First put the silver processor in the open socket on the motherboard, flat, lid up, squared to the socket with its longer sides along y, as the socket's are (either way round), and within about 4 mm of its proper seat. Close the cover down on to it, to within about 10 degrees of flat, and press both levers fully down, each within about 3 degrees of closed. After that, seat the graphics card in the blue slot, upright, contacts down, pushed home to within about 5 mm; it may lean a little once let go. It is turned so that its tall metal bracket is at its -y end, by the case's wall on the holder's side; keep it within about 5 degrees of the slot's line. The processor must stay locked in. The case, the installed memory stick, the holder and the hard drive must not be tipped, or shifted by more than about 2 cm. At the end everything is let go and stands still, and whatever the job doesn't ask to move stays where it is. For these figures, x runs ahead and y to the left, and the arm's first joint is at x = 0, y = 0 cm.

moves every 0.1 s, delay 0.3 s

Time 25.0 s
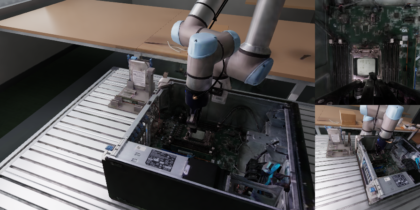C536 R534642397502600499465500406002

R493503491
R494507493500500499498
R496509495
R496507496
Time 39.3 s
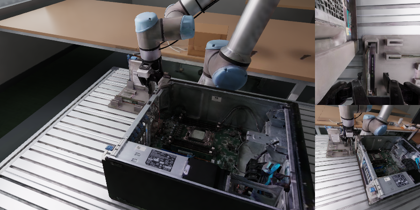C536 R503640453510599512407505537045

R500500500500500500460
R500500500500500500473
R500500500500500500485
R500500500500500500485
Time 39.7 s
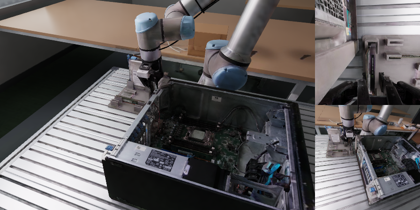C536 R503640453510599512407505537022

R500500500500500500485
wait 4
R500497500
R500494500
R499488500
R499485500
R498486500
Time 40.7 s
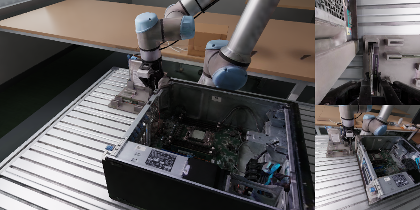C536 R503640453510599512407505537016

R499487500
R499485500
R499483500
R498484500
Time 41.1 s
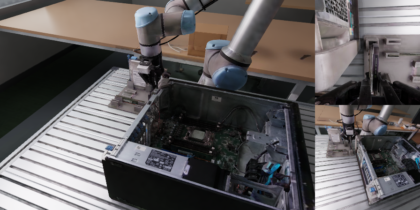C536 R503636453511599512407505537016

R498491500
R499496500
hold
hold
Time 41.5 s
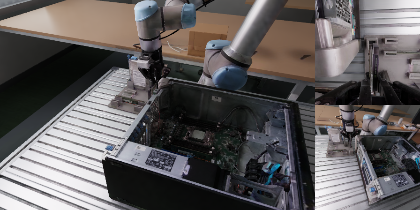C536 R503630453510599512407505537015

R497492500
R493471501
R490444501
R493422501
R500416500
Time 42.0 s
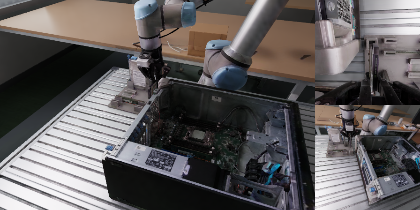C536 R502628453511599512407505537015

R506423500
R508447500
R505475500
R501494500
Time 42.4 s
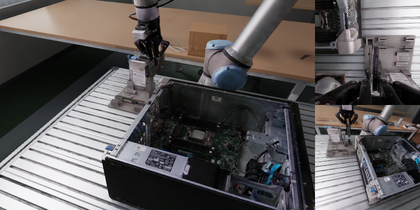C536 R501602453510599512407505537015

hold
hold
hold
R498499497499498500490
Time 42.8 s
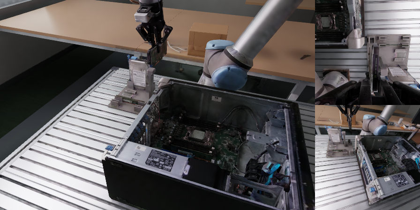C536 R503592453510599512407505537015

R495499489500491501490
R492498476500481501490
R490497461501471502490
R489496447501464502490
R492497435501458502490
R498498424501454502490
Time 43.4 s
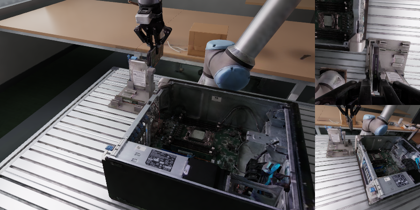C536 R501592447507599513403504522015

R507499416501452502490
R516500411502452503490
R526501411502453503490
R534501415501455503490
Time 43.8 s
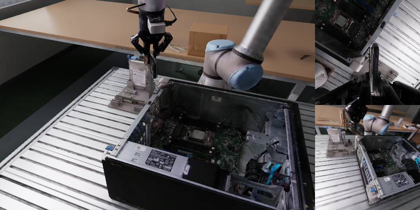C536 R499591423497599516405502469015

R538502424501459503490
R538502436501466503490
R533502452501474502490
R522501470501484501490
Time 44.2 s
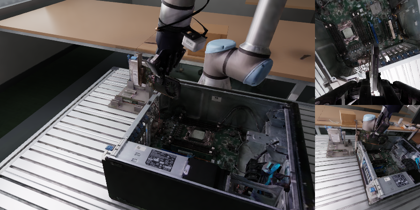C536 R509591391485598512438500421015

R510501487500493501490
R502500496
hold
hold
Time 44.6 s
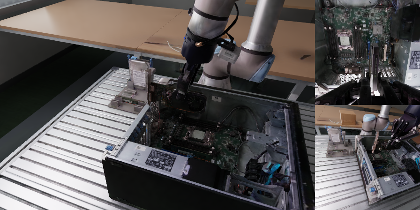C536 R520592375480598507465500406015

hold
R499509499
R497533496
R496563494501500499490
R498584497
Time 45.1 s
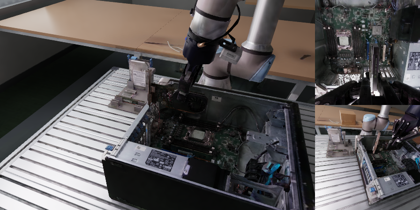C536 R520592374479598507465499406015

R502587502
R505576507
R505551507
R503524504
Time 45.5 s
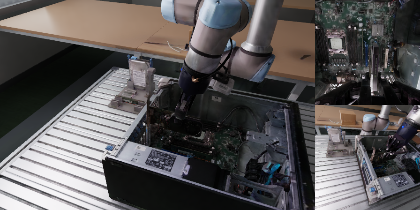C536 R519615373480598507465500406015

R502506501
hold
hold
hold
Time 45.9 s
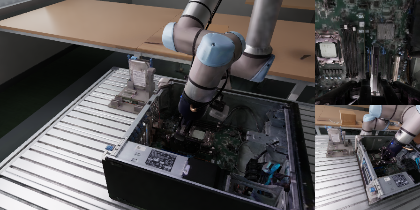C536 R520631375480598508465500406015

hold
R497505501
R492512503
R489515504
R493509504
R497503502
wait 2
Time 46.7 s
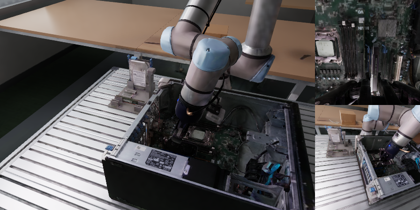C536 R518635375480598508465500406015

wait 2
R499501500
hold
R500502500
R500503500
R500504500
R500503500
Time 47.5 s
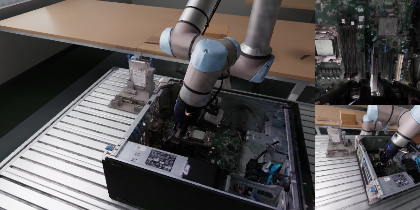C536 R517635376480598507465500406015

R500502500
R500502500
R500503500
R500502500
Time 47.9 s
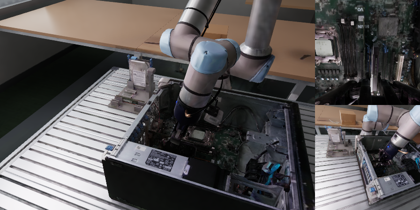C536 R517636376480598507465500406015

hold
hold
hold
R500501500
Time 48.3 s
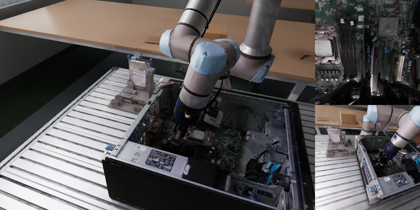C536 R517637376480598507465500406015

R500502500
R500502499
R500502499
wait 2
R500500500501500500514
R500500500501500500513
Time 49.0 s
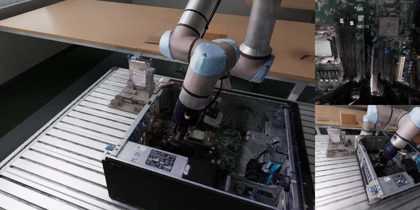C536 R517638376480598508465500406015

R500500500501500500527
R500499499500500500519
R500495499500500500525
R500492499500500500513
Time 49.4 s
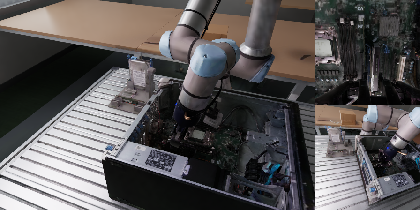C536 R517638376480598509465501406026

R500487500500500500524
R500484500500500500513
R500482500500500500512
R500483500
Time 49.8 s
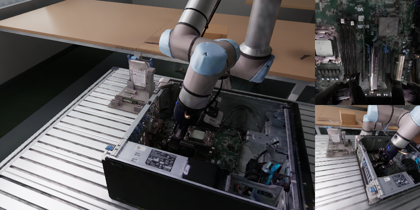C536 R517636376480598509465501406054

R500489500
R500495500
hold
hold
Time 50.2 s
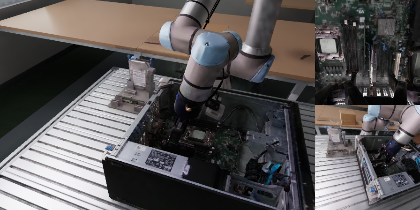C536 R517631376480598509465501406067

R499491498
R497470496
R497444496
R499427499
R501428502
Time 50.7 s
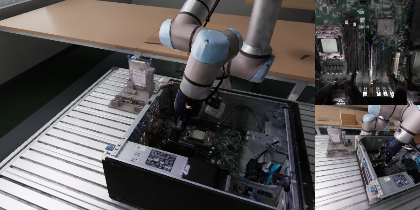C536 R517628375480598509465501406067

R502447504
R501475503
R501494501
R500500500
